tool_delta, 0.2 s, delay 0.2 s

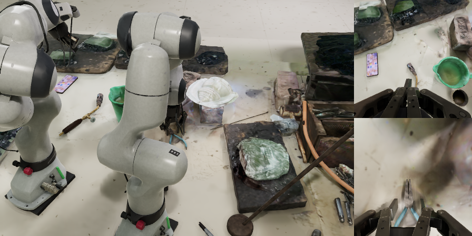R -24 983 1063, 0 100 -1, 93 0 36, 46. L -433 642 1208, 21 88 41, 88 0 -47, 1. Camera 1000, 0 65 76, 100 0 0

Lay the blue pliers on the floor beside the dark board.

R505500516500502501499 L500500500500500500499
